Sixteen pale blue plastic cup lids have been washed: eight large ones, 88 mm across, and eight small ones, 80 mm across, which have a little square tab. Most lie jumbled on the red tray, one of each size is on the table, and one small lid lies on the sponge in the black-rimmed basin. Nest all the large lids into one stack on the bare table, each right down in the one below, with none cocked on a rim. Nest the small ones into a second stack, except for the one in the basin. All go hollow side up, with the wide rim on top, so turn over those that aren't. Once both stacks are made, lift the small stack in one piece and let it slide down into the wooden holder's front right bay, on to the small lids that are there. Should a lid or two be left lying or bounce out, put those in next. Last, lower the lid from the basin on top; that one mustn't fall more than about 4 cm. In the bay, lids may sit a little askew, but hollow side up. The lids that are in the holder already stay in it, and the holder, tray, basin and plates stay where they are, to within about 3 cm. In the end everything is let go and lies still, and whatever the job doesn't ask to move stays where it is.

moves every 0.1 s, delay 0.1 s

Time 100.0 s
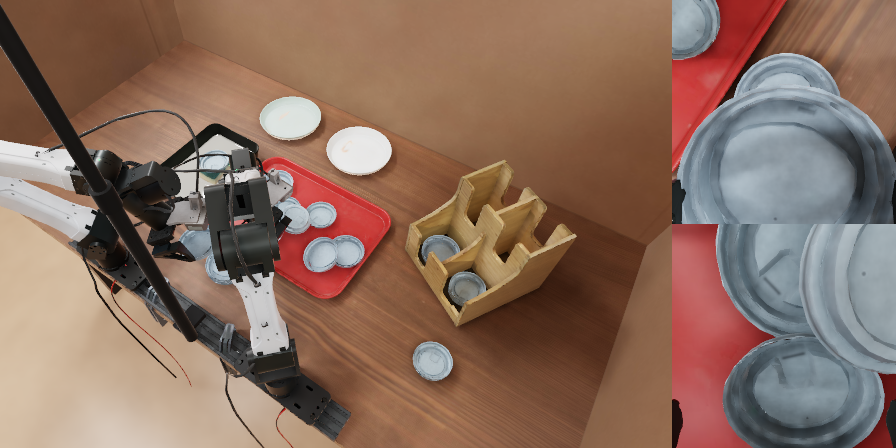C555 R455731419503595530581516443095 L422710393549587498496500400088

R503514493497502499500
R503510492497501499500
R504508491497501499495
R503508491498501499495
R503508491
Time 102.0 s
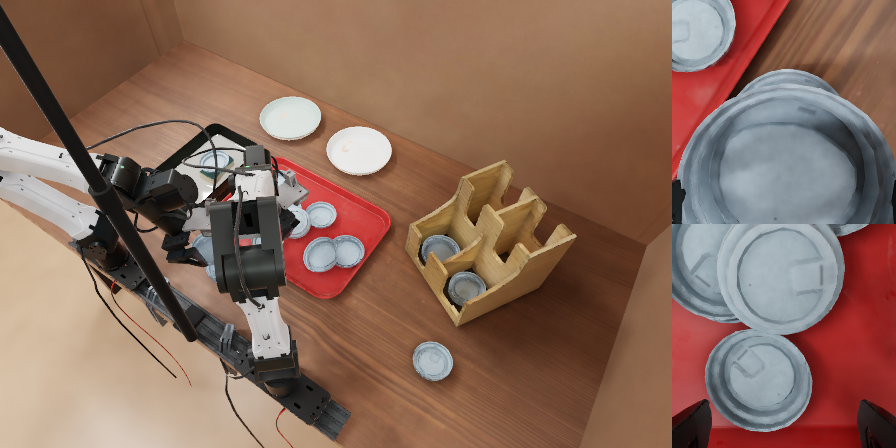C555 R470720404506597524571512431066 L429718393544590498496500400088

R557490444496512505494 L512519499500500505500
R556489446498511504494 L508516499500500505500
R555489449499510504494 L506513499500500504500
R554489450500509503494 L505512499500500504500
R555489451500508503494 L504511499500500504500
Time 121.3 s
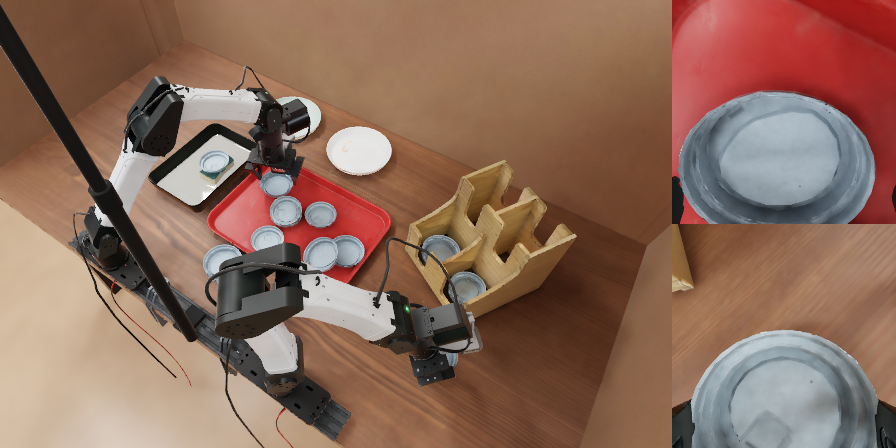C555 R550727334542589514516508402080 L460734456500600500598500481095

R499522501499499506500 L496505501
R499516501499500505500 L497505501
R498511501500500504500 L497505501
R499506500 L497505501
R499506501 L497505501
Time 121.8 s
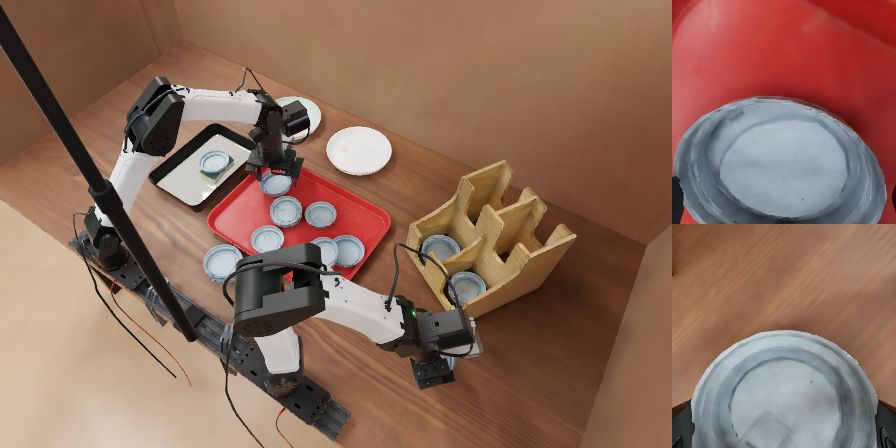C555 R550731334539591514516508402080 L460734457500600500598500482095

R499506501 L497505500
R499506501 L497504500
R500504501500499501516 L498502500500500501495
R501501502500499500516 L499499501500500500495
R508482503500499497509 L499499502500500500494
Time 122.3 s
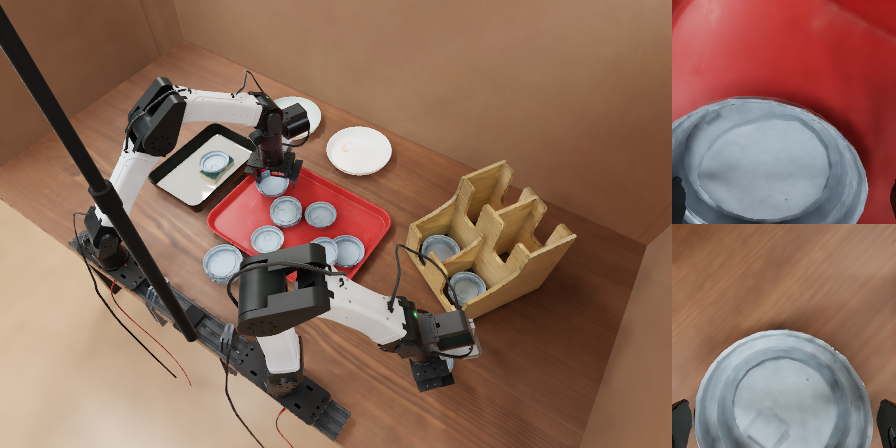C555 R550732334537592514516508402095 L459736456498600500598501482091

R514465504500499494500 L500499501500500500494
R499459522498491494500 L506482505502500497494
R483457541495482494500 L512464508504500495494
R461468558492473497500 L507450499504506494494
R452477562490469499500 L501441489504511494494
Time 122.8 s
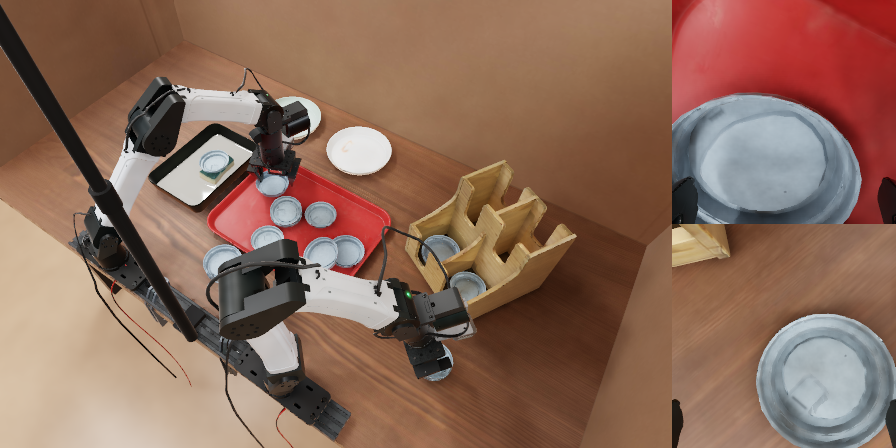C555 R544724342534593516528506404095 L459733456499600500598501481081

R447483562490468500500 L486444462503526494494
R445486560490468500500 L477450440503540493494
R448484560491469498500 L469461424502551494494
R451480562493470497500 L469468421502555493494
R453479564495471497500 L467471421502556494494
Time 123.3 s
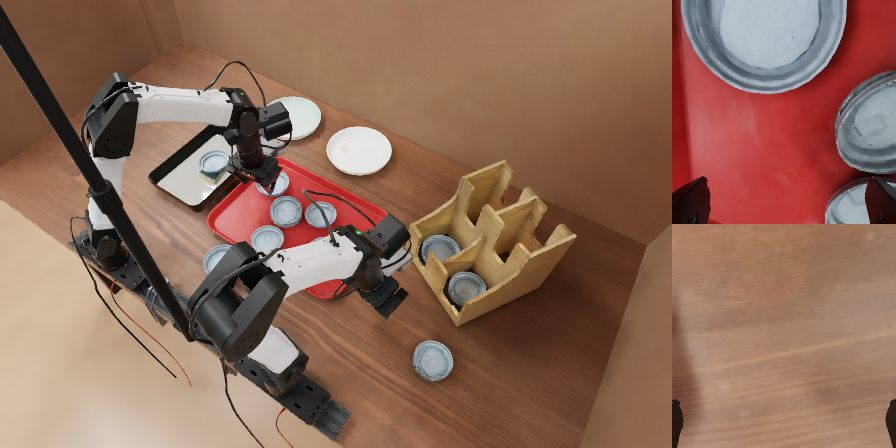C555 R519721368520597516572496431095 L449719437500600501585500447069

R452482565496471498500 L468472422502557493494
R450484565496471499500 L471472425502556492494
R449484566497470499500 L471473426502555491494
R448484567498469499500 L474478436502548493494
R447484567499468499500 L476483446502541494494
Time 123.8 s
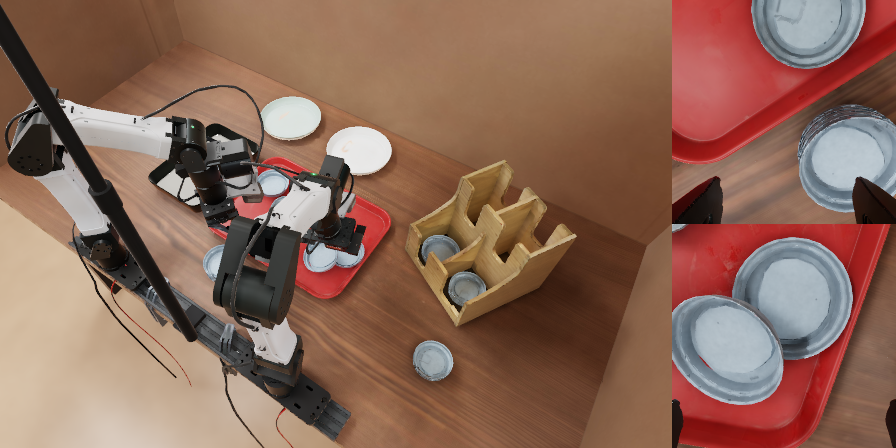C555 R495715399512598516597493475095 L434710403509600502523500403057

R446485566500466499500 L483494465501528496494
R444485565500465499500 L488502478500518497494
R451489555500469500500 L492507489500510499494
R458492547501473501500 L497509492499507497494
R472499530501482501500 L500503495499505497494
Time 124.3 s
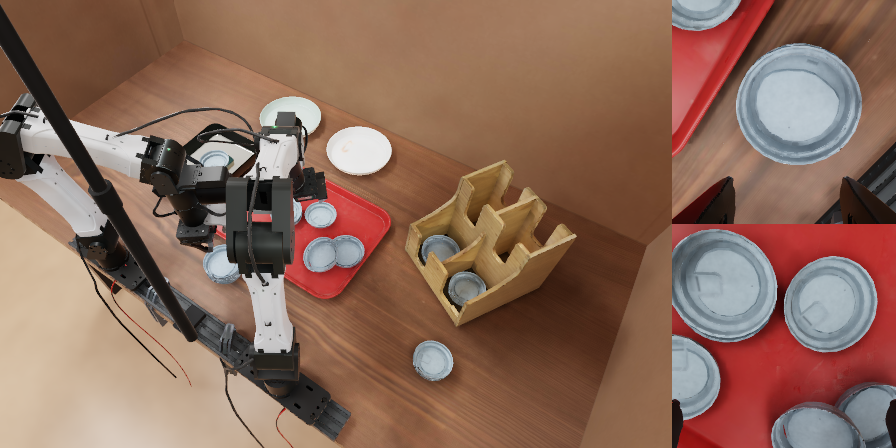C555 R476712424506598518598491516095 L430713394509600501500501400046

R480505519501488501500 L499498496499504497494
R486509511500492501500 L501495496499504497494
R489510511501495501500 L501495496499503497494
R490506509502496502500 L501494496499503497494
R490501506502497502500 L501494496499503497494
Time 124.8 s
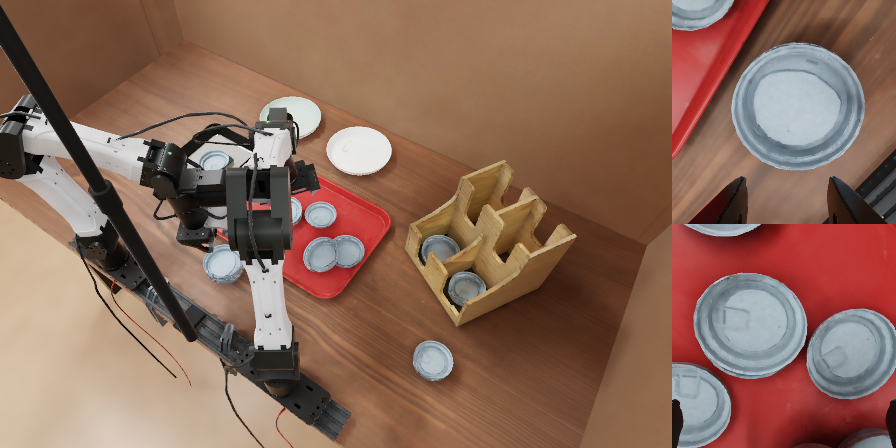C555 R473716429505598519596490525095 L429714394509600501499501400035

R491500503500497502500 L501494496499503497494
R491500501500497501500 L501496497499502498494
R491500501500497501500 L500498498499501499494
R491500501 L500499498499501499494
R493500501 L500500498499500499494
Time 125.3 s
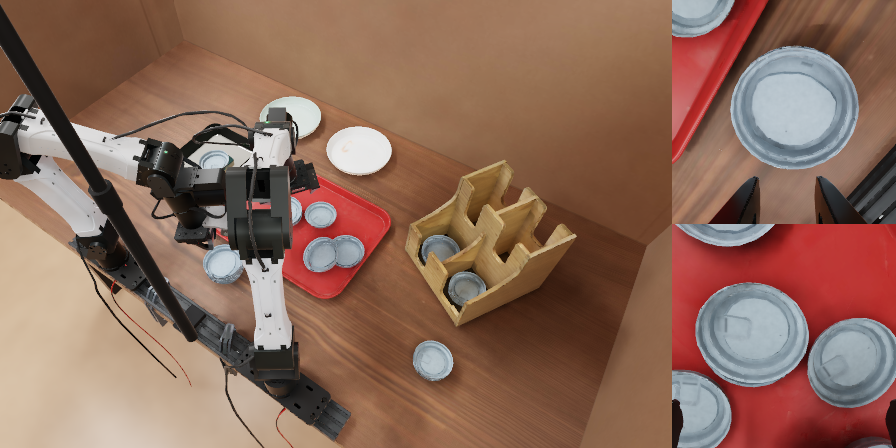C555 R472716429504598519596491526095 L429712394512599501497501400025

R496499501 L500500499499500500494
R498499501 L499501499500500501494
R499499501 L500500499500500500494
R499499501 L500500500500500500494
L500500501500499500495
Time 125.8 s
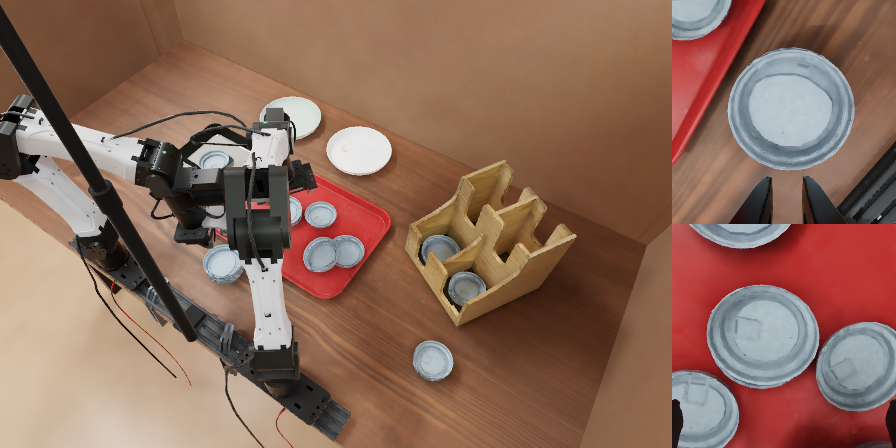C555 R471716429503598519596491527095 L429712393512599501496501400013

R500499501 L500500500500500501495
R500498501 L500500500500500501495
L500500500500500500495
hold
hold
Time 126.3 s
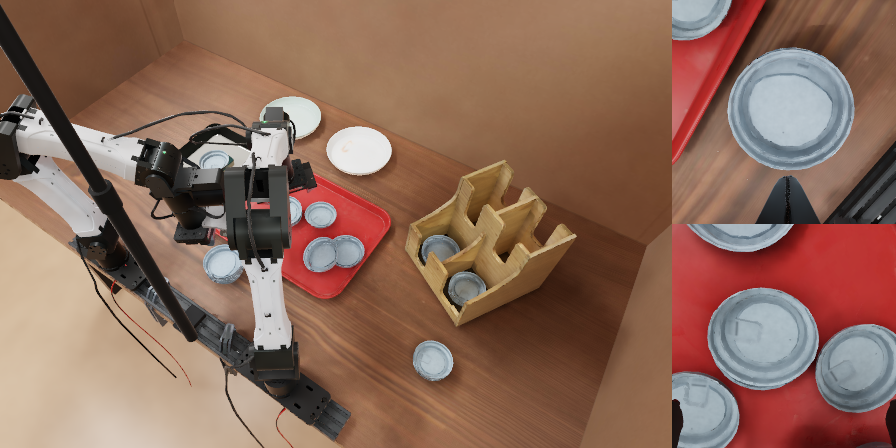C555 R471716429503598520596491527095 L429712393512599501496501400000

hold
R495513501501500502500
R489526502502500503500
R490539501
R494548494495500502500
R499543495495501501500
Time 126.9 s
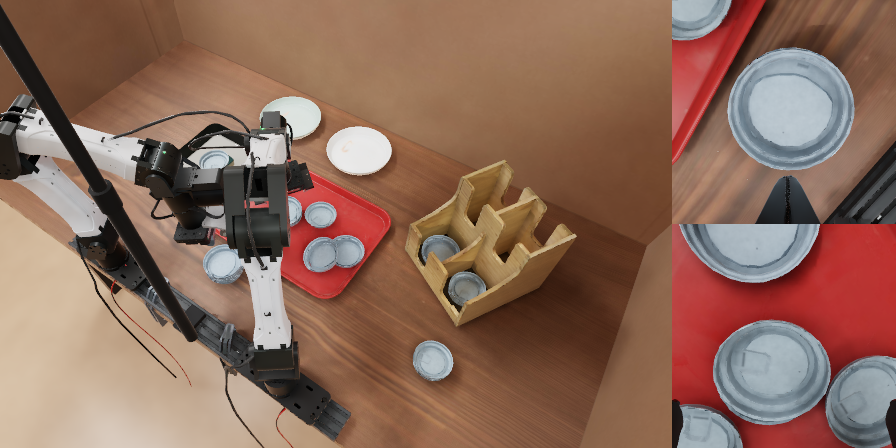C555 R468723433501597524595492529095 L429712393512599501496501400000

R500536495496502501500
R501526495497502501500
R501521494497502501500
R501515493497502500500
R501512492497502500500
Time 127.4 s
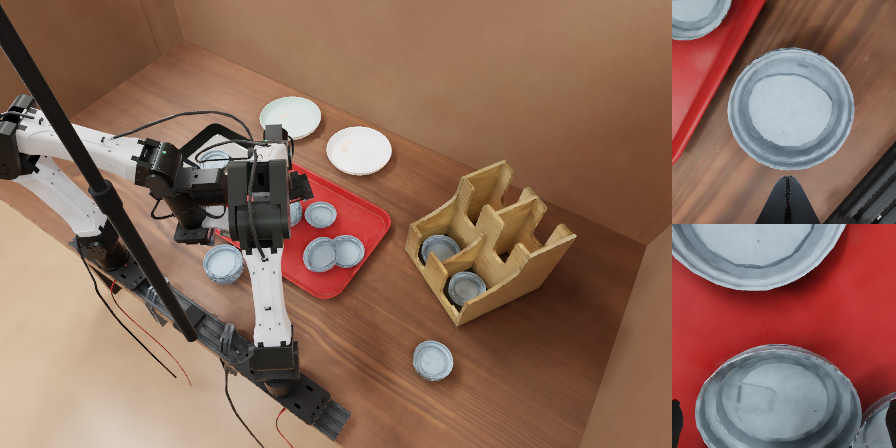C555 R467731435500597523595493529095 L429712393512599501496501400000

R501510492498502500495
R501509492498502500495
R501509491
R501509491497502500500
R501507493
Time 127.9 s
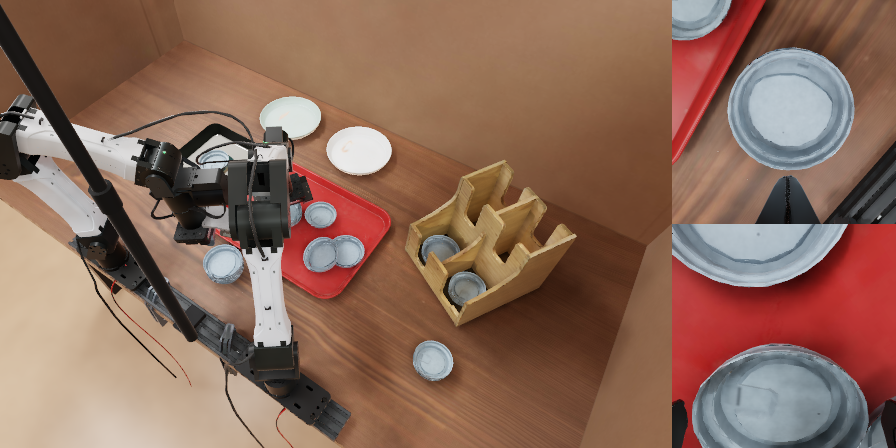C555 R467733433501598521596493529091 L429712393512599501496501400000

R501504497
R501503498500500500495
R501502499500500500495
R501501499500500500494
R501500500500500500494
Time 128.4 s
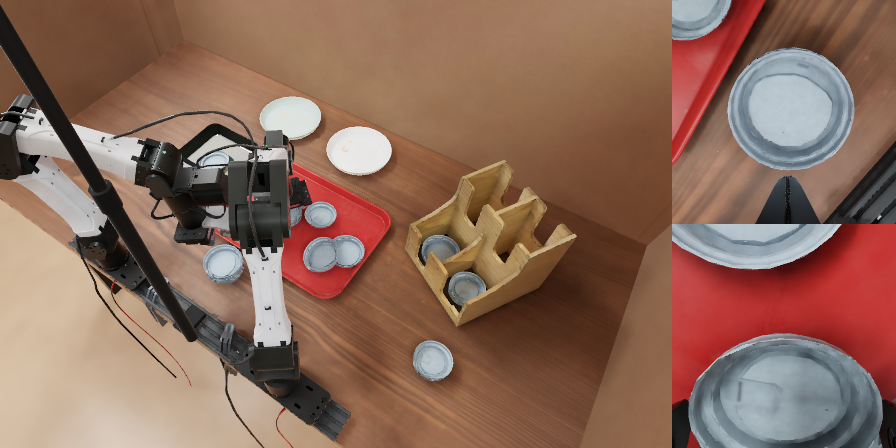C555 R467734432501598521596494528085 L429712393512599501496501400000

R500482506503500500494
R500464512506500500494
R503447506506502501494
R506431503507503501495
R521433484507512502495
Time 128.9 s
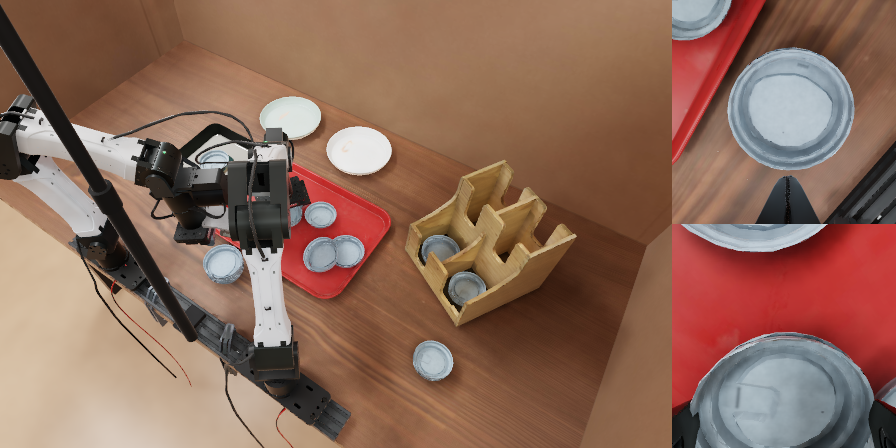C555 R468728429501599515596495528079 L429712393512599501496501400000

R536442470507521504507
R551462449503530505500
R558481434498535506500
R557489430497537506500 L505500512500497501540
R555489431498537506500 L510500524499495502540
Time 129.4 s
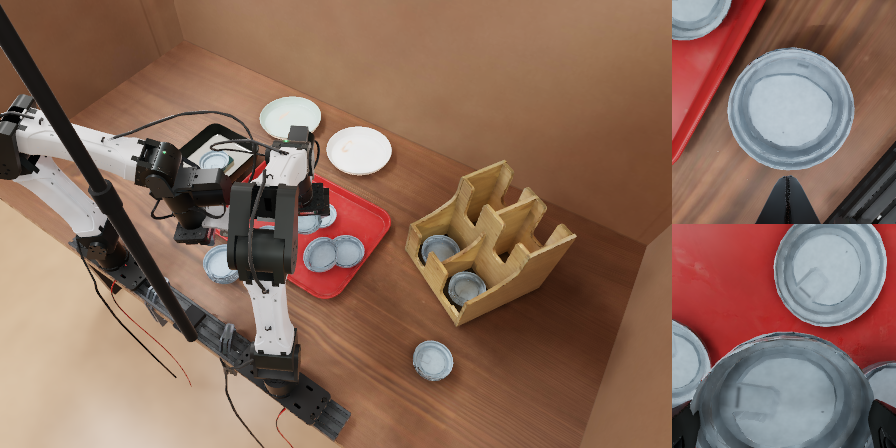C555 R486717408503599514600498492079 L429712393512599500497501400018

R554487434500537505500 L519499545499492503540
R554486436501536504500 L528496560499491503540
R554487436501536503500 L533495570499490503540
R553488436501535503500 L534495573499491503526
R553490436501534502500 L534496575500491503511
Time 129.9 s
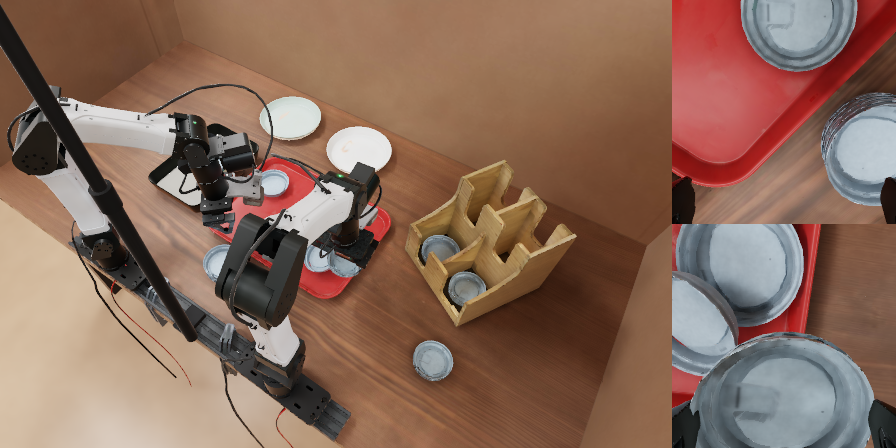C555 R510714379503600508582502442079 L439712418506600500516500401092

R552490436501534501500 L534496576500491503500
R551490435501533500500 L533497575500490503500
R551490435501532500500 L532498575501489503500
R552489437501531498500 L527501563502491502500
R556487440500530497500 L521503553502492502500
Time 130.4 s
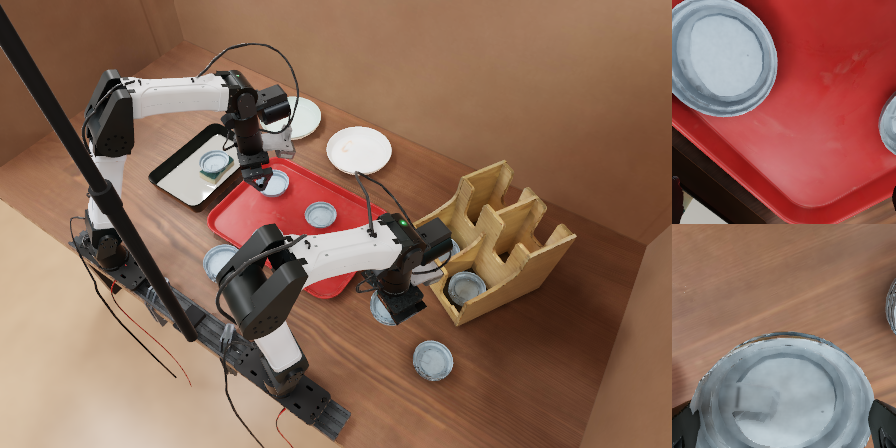C555 R531713351504600504541503409079 L453712448501600499532499405095

R549490449500525497500 L512508534502495502500
R542492456500521497500 L507512524502497502500
R528498471500513497500 L502515514
R521501482500508497500 L501516511
R514505490500505497500 L499512510
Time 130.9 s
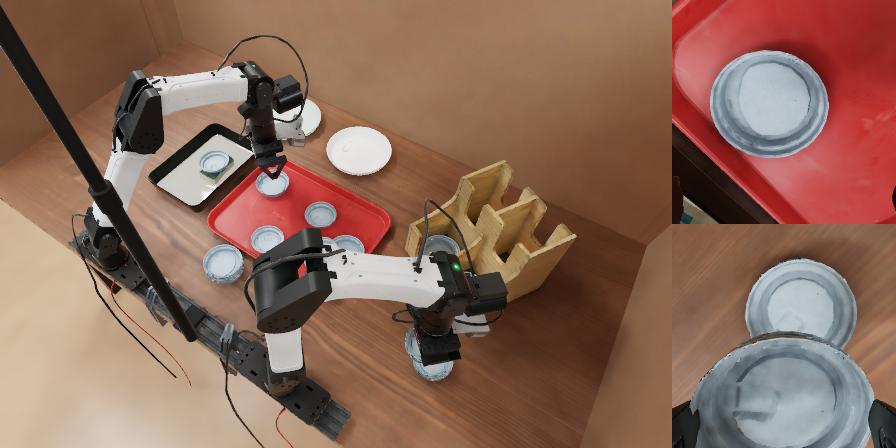C555 R544715336504600503515503401079 L457715455500600498535499406095

R511507494500503497500 L498510509
R507504494499503498500 L496510507
R501503494 L496510507
R500501494 L496510507
R501500494 L496510507
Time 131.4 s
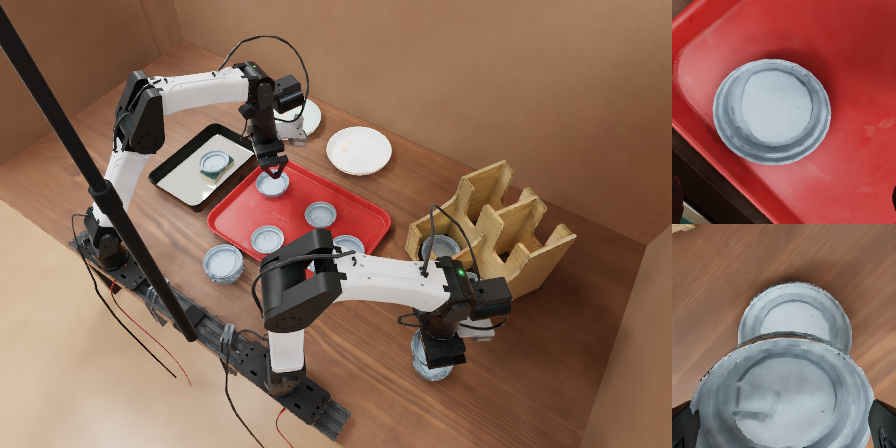C555 R546717336506600504514503401079 L457716455500600499536499407095

R501499494 L496508505
R502499494 L497505503
R502499494 L499502501
R501499496
R501499498
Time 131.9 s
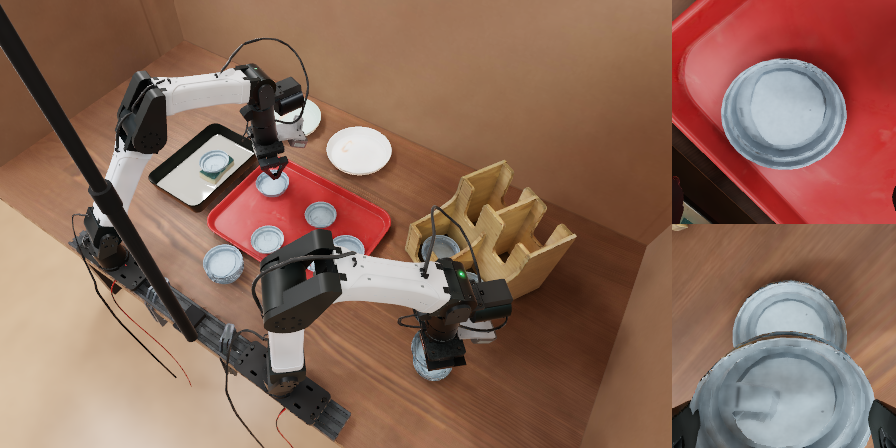C555 R547717335506600503513502401079 L456718457498600500536501407095

hold
hold
hold
L499514501500501499500
L498528502
L496533499
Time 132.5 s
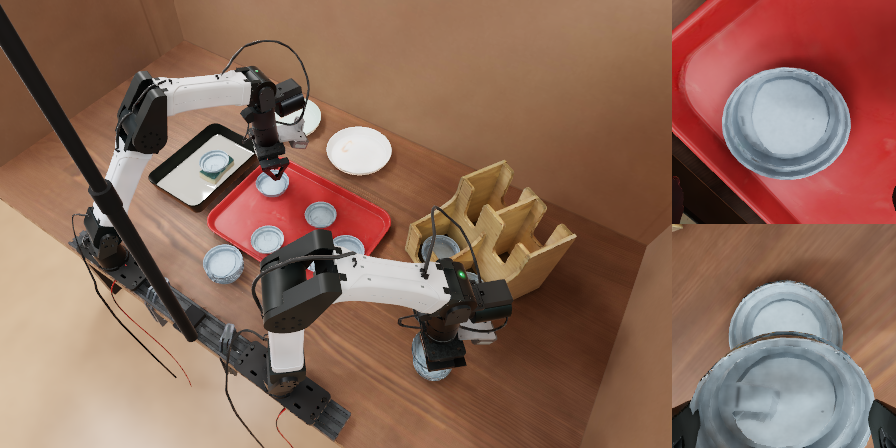C555 R547717334506600502513502401079 L457723458500600501536501407095

L496530498
R505508504500498499500 L498518498
R509516509498496500500 L499508498
R506523507498496503500
R502525505497497505500
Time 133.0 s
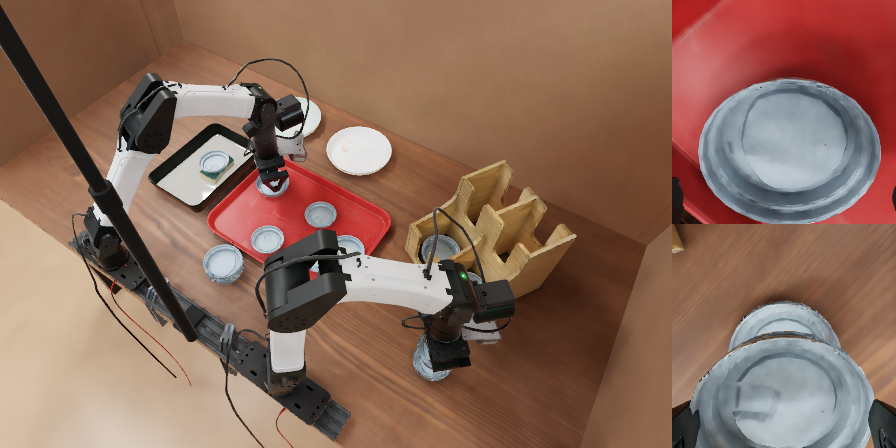C555 R550720335508600502513501401079 L455730457498600500536501407095

R501521500498499504500
R499519496498500505500
R497519497499500506500
R497519499499499506500 L501499500
R498513500499499504500
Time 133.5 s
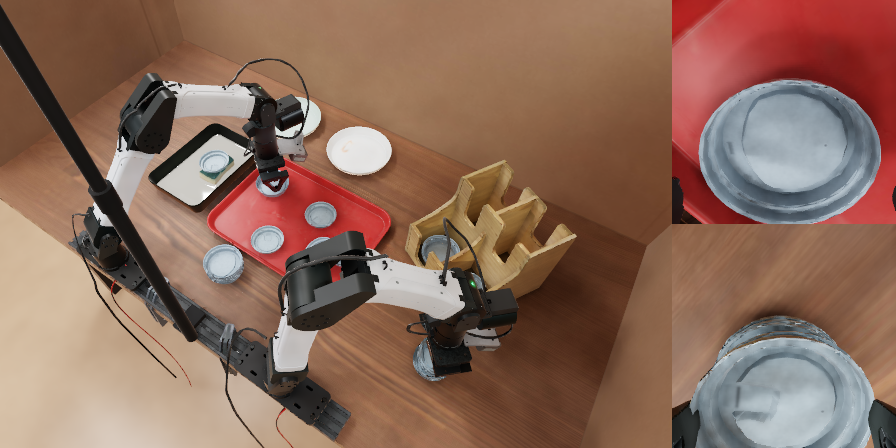C555 R551728335502600500513500401079 L456730457498600500535501407095

R498507500
R499503500 L500505500
R499502500 L500510500
R499502500 L498514499
R499503500 L497516498
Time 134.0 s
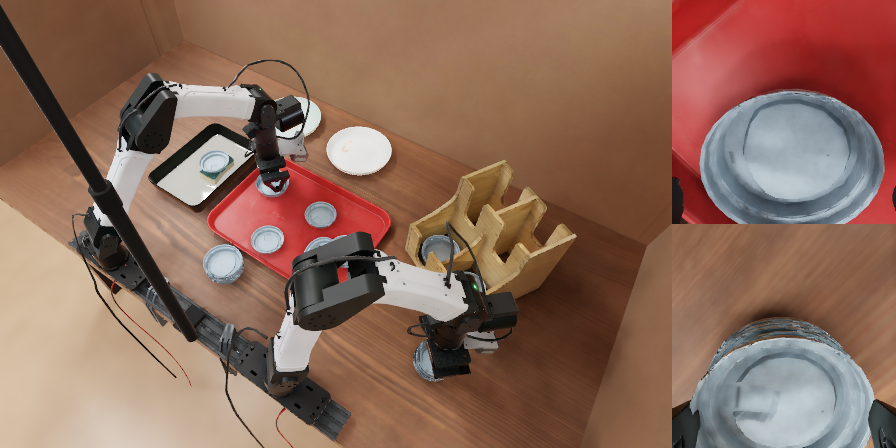C555 R550729334501600499513499401079 L456732458500600501535501407095

R499503500500499501517 L497513498
R499502500500500500517 L497508498
R506485502501499497509 L498504498
R512468504501499494500 L499503499
R501463522501493495500 L498503499
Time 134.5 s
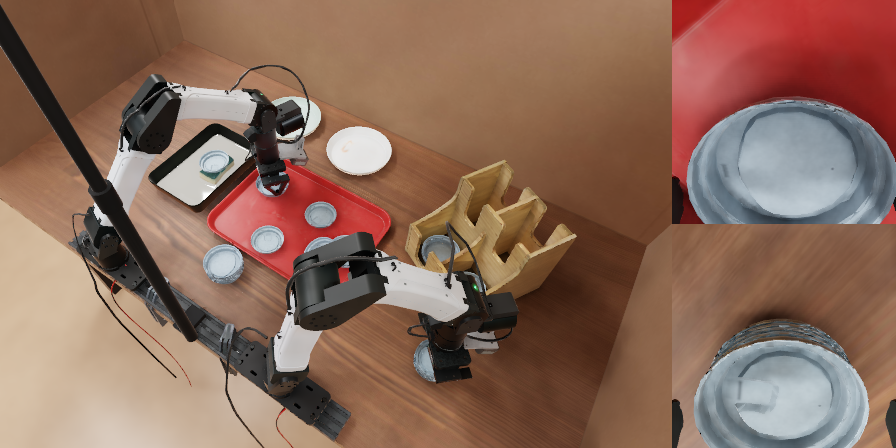C555 R550729334500600499513499401095 L456735458499600501535501407095

R490461539502486494500 L499503499
R473468559502479496500 L499503499500501500495
R463476569502475497500 L499502499500500500495
R453484570502474500500 L499501499500500500494
R448489567501475502500 L500500500500500500494
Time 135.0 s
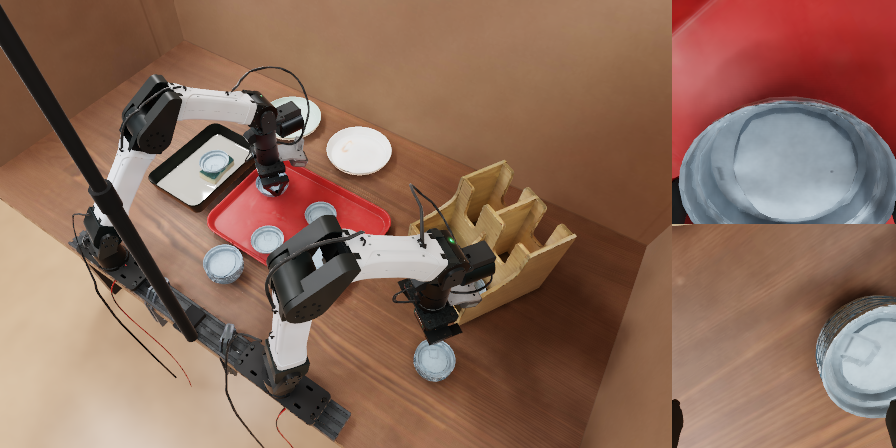C555 R540720356502600499541499409095 L456736457499600500535501406089

R449489566501476501500 L506482504502500497494
R450489567502477501500 L511465508504500495495
R453486568503477500500 L507450498504502494495
R457484571504477500500 L503440489504503494507
R458486574504477500500 L490442462503507493500
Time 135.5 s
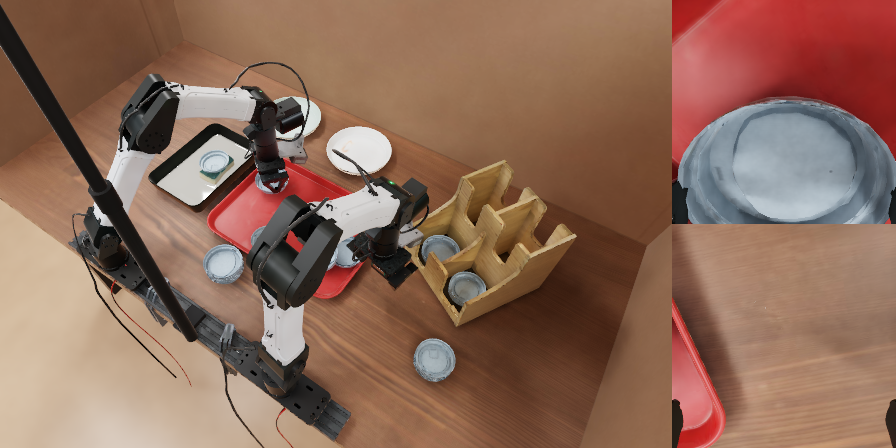C555 R521718380500600498570499429095 L455731457498600500535501406088

R456488573503477501500 L482450441503511492500
R455488573503476501500 L475461422501515493500
R455488573503476501500 L474469419500515493500
R456488571503475501500 L473472420500515493500
R456489569503475502500 L473473421500514493500
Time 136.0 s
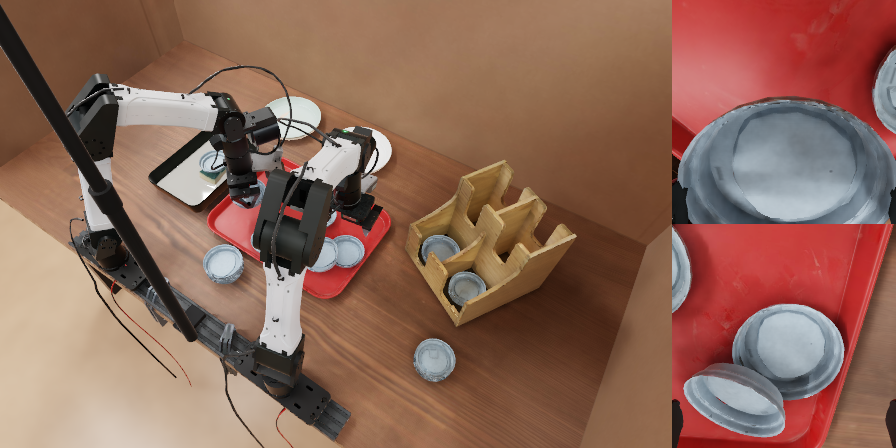C555 R503715412501600499592499460095 L441717428501600501516500401088

R463492557503478502500 L475472423500512492500
R468495547503481502500 L474473424500510491500
R477500529502487502500 L477478435499507493500
R483504520502491502500 L479483446499505494500
R488508511502495502500 L486494466499501496500
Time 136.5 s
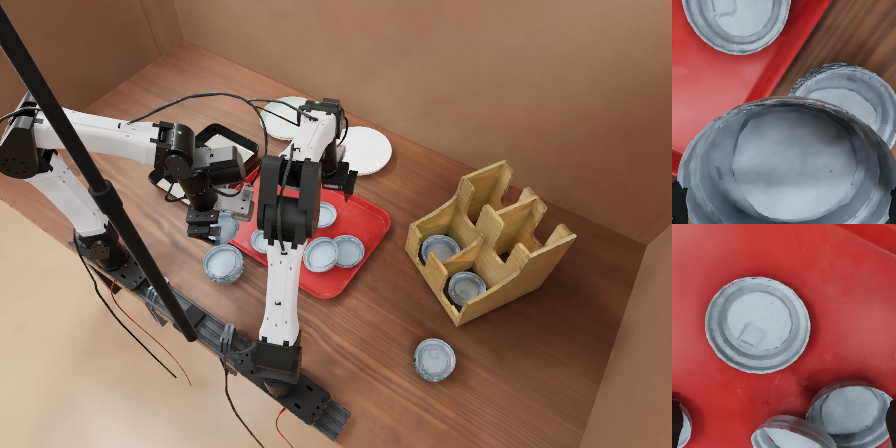C555 R493715428501600499598499479095 L433709401510600501496502400088

R490510508502496502500 L489502479499498497500
R490506506502497502500 L493508490499497499500
R489505500499497503500 L498509494499497497500
R489503501499497503500 L500503496500498497500
R489503501499497502500 L499499496
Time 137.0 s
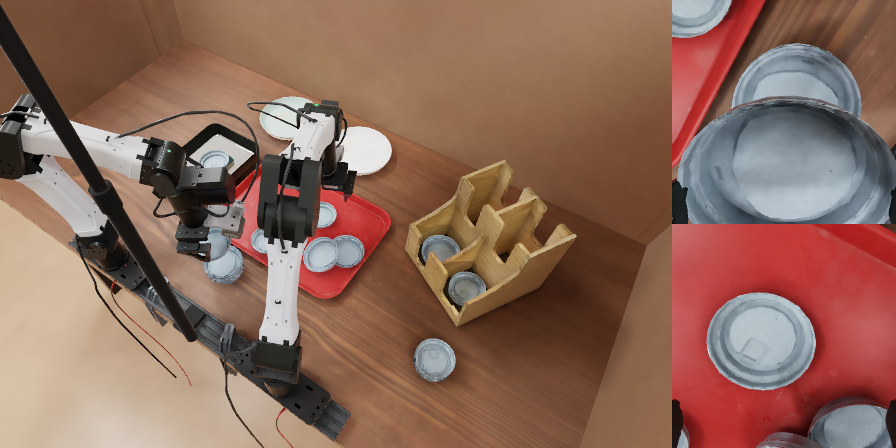C555 R493718430501600501598499481095 L429714394509600500495501400088

R489502501500497502500 L501495496500499497500
R489501501500497502500 L501495497500499497500
R491501501500498502500 L501495497499499497500
R494501500 L501495497499499497500
R497501500 L501495498500499497500
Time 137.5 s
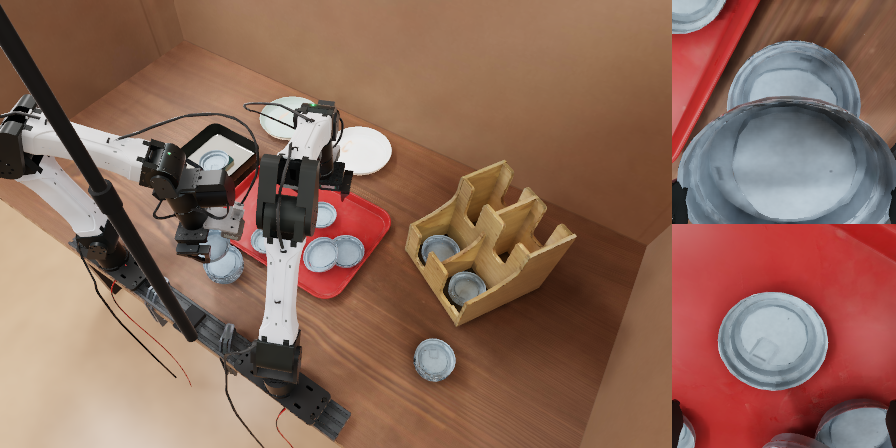C555 R491718430500600501599500483095 L429713393510600500496501400088

L501496498
L500498499
hold
hold
hold
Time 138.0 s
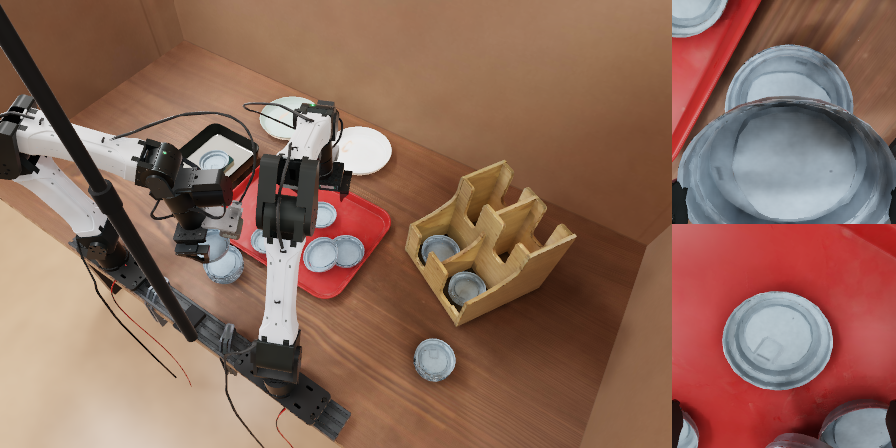C555 R491718430499600501599501483095 L429712393512599500496501400088

R498514500499500500500
R496528500498501501500
R496536499
R498538498497501501500
R500530499
R500524499
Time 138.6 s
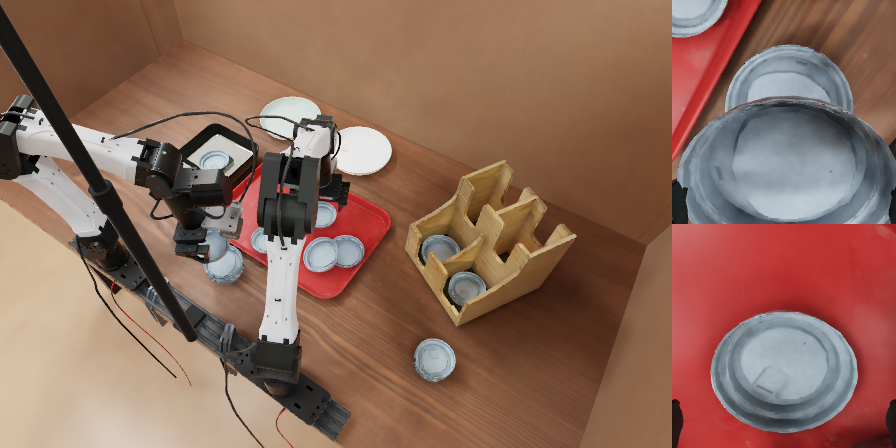C555 R490732430499600499599501484095 L429712393512599500496501400088

R500516500
R500512500
R501506500
R500503500
R500501500500501500495
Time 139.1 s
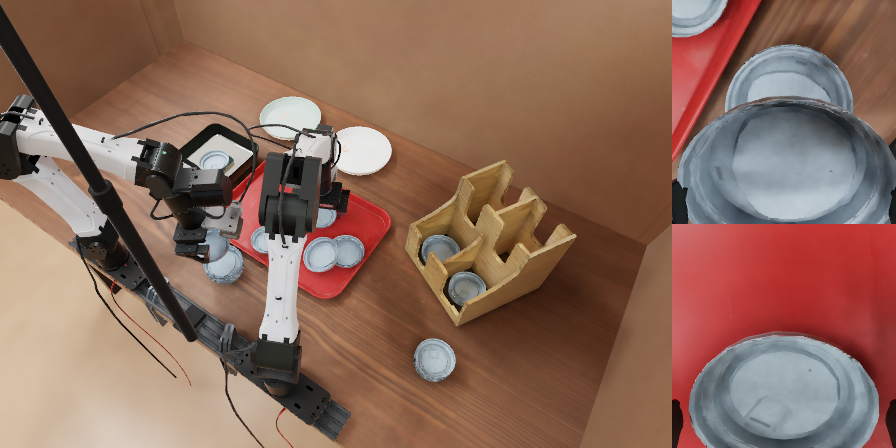C555 R490736430499600499599501484095 L429712393512599500496501400088

R501501501501501500495
L504510500500500502500
L508520499500500505500
L508528499500500508500
L505532499500500510500
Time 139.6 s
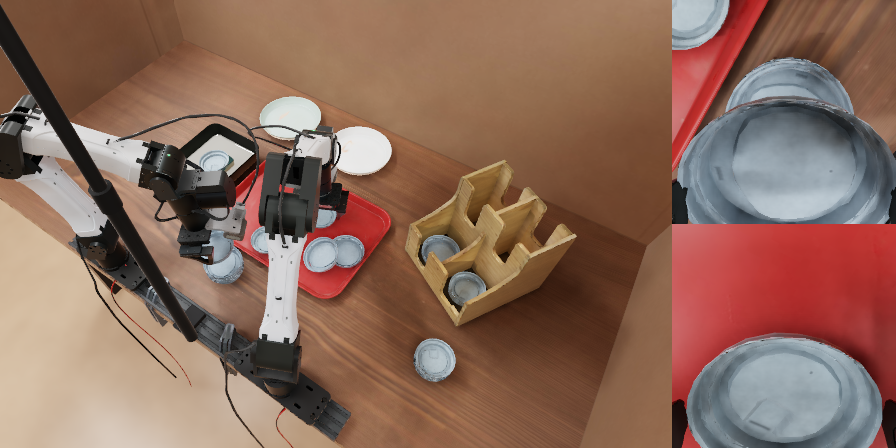C555 R489737430499600499599501484091 L432716393510599500496501400088

L502527499500500509500
R501500500 L500524499500500509500
R501500500500501500495 L499522499500500509500
R500500500500501500495 L499522499500500508500
R501499500500501500494 L500515499500500506500
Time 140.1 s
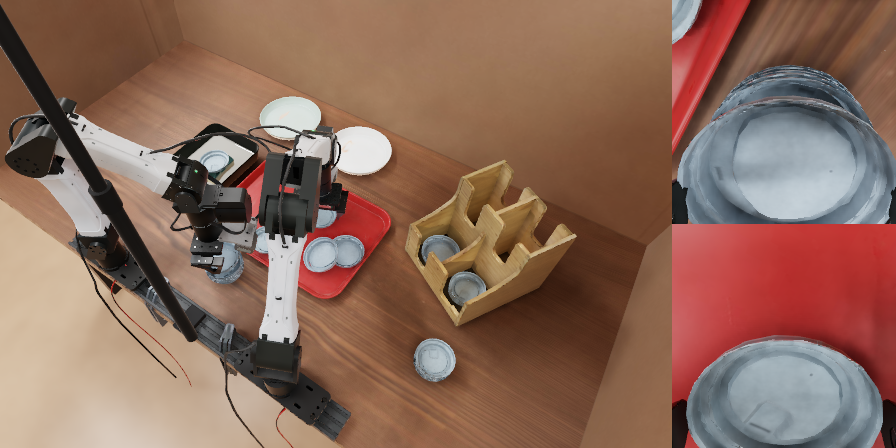C555 R489737430499600499599501483086 L432725393500600500496500400088

R500500500500500500494 L500509499500500504500
R501482507503500499494 L500506500
R502464513506500499494 L500505500
R505447509506502498494 L500505500
R507434504507503498495 L500505500
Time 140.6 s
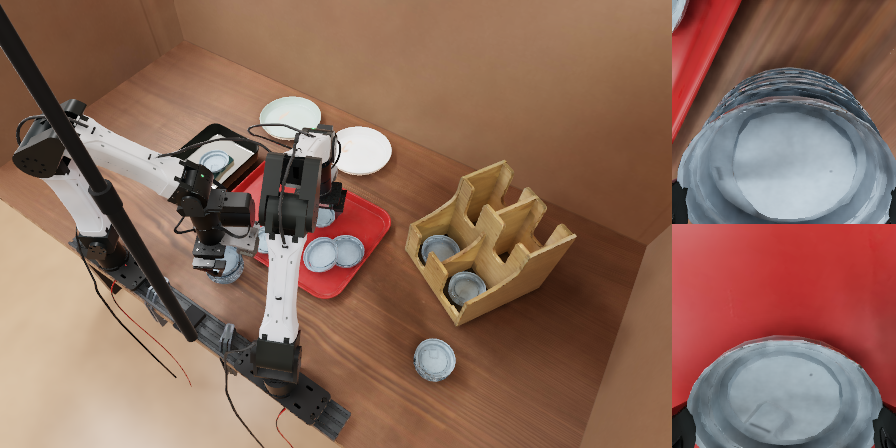C555 R489733430498600498599501483079 L432727392498600500496500400088

R519438480506510498495 L501503500500499501514
R533444463507518497507 L502501500500499500508
R544460439505525497500 L509484500500499497505
R550475426502529497500 L517468499500500493500
R549484423501530497500 L534461501500499492500
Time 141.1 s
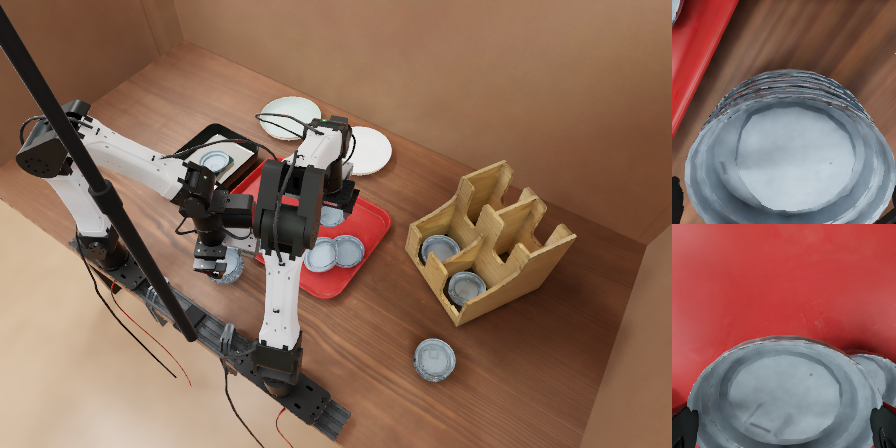C555 R500718411498600499592501461079 L434725392498600500496500400095

R547485425501530496500 L545462503501498492500
R548483427502530495500 L558471505501497494500
R549482428503529494500 L563483508502496497500
R550483427503529493500 L567488510502496497500
R549484426503528493500 L568487510502495497500
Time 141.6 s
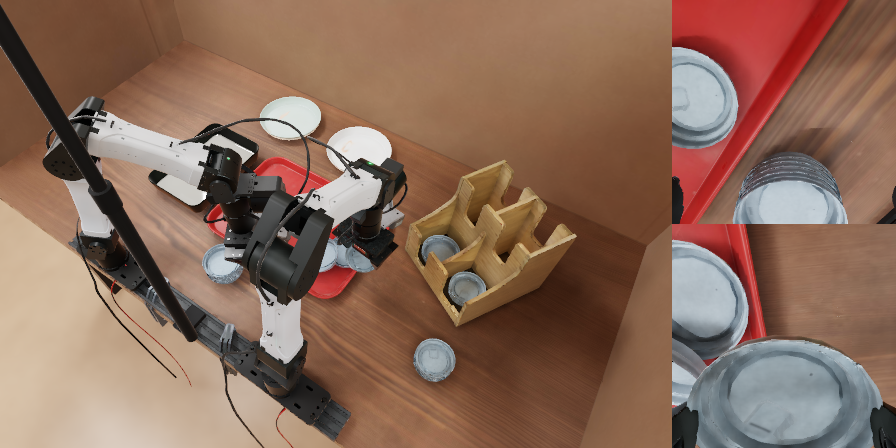C555 R518714379499600500567501426079 L458715392506600501498501400095

R549485426502527494500 L567485512502495496500
R548486426502526494500 L566485512502495495500
R546487426501524494500 L553490512502495496500
R544487426501523495500 L542495511502496496500
R538488438501519495500 L526502510501497498500
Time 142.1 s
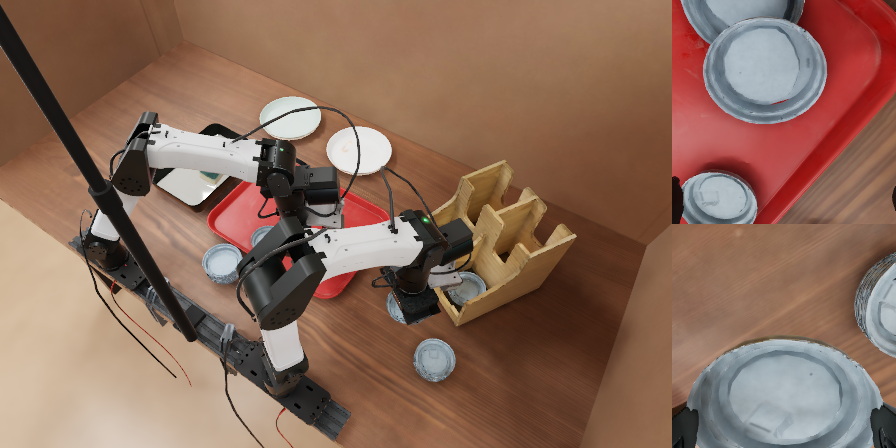C555 R537712348502600502528501404079 L484711394512599503502503400095

R535488449501515494500 L516507508501497499500
R527495469501508495500 L507510508
R519502481501504496500 L503512507
R512507491 L503508507
R507510495 L500506507
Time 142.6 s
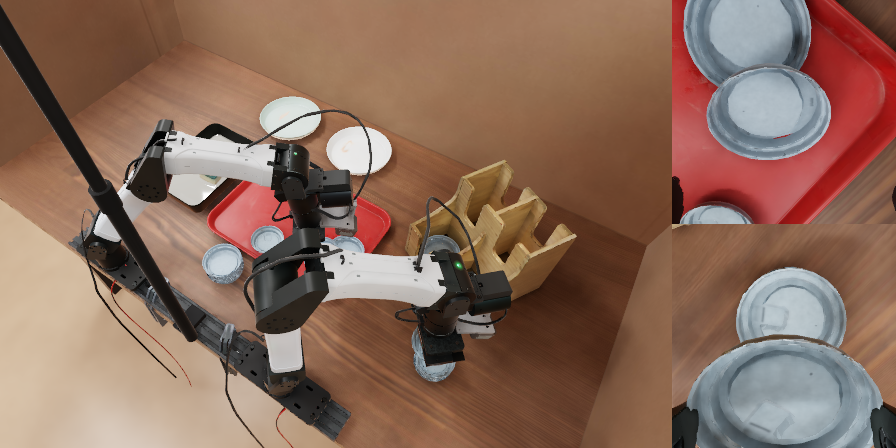C555 R546712335508600503512502401079 L488714395513599503503503400095

R502509496 L498507507
R499506496 L498507507
R500502496 L498507507
R501501496 L498506507
R501501496 L498505506
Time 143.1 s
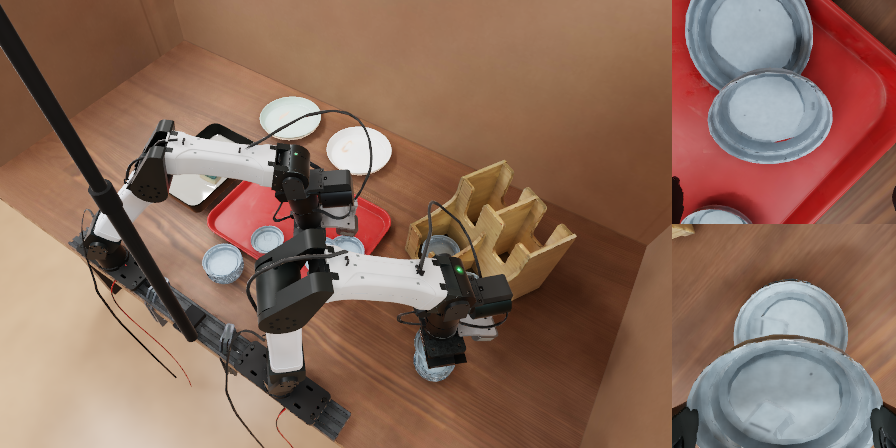C555 R546714335508600503512502401079 L488715395513599504504503400095

R501501496 L498503504
R500501497 L498502501
L499502500
hold
hold
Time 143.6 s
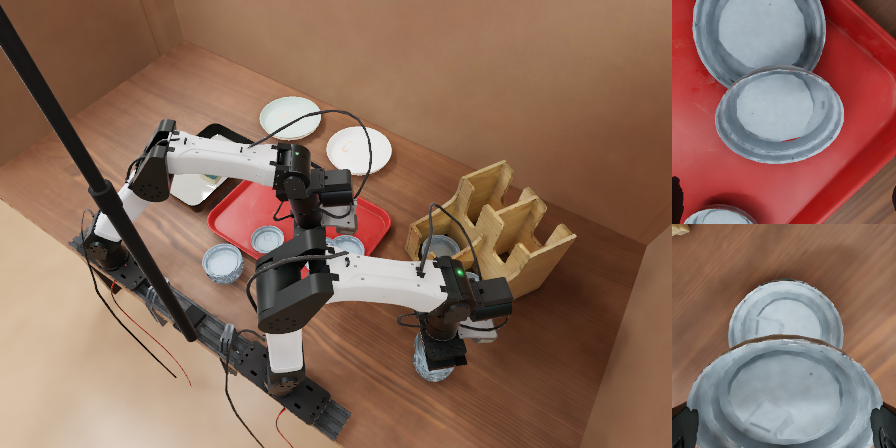C555 R547714334508600503513502401079 L488716396512599504504504400095

hold
hold
R504509501499500502500 L499504502499491498500
R508519501499500503500 L498507504498481496500
R508525501498500504500 L497513505498477496500
R507523501498500504500 L500511505498477494500
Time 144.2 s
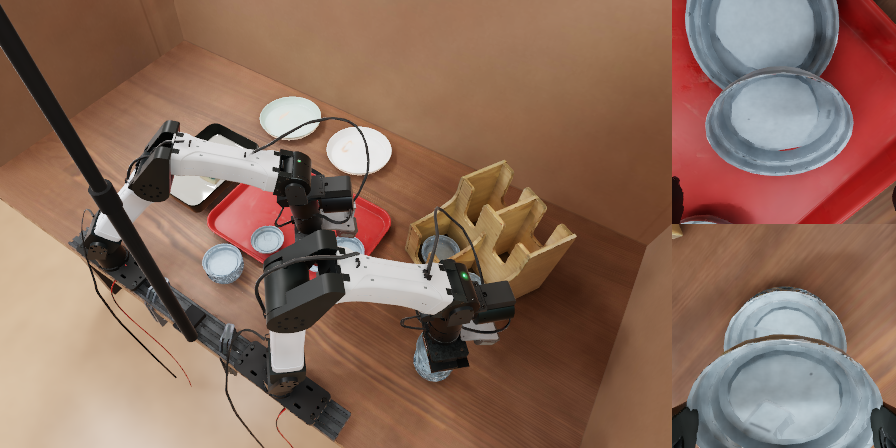C555 R549719334505600503513502401079 L487723397511599505517503401095

R503519500498500504500 L503507504499484493500
R502517499498500504500 L504504502499490495500
R501516499499500504500 L504494502499495495500
R501516500499500504500 L504489502500498496500
R500511500499500503500 L502488501500499497500
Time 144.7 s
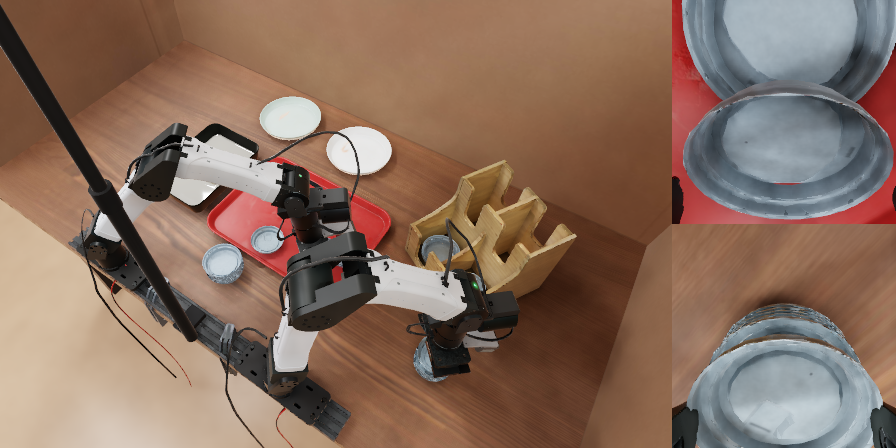C555 R549727335500600502513502401079 L488730398513599506530501405095

R500505500 L503487500500499497500
L503487500500500497500
L503487500500500497500
L503487500500500497500
L503487500500500497500
R502500500499500500517 L503488500500500497500
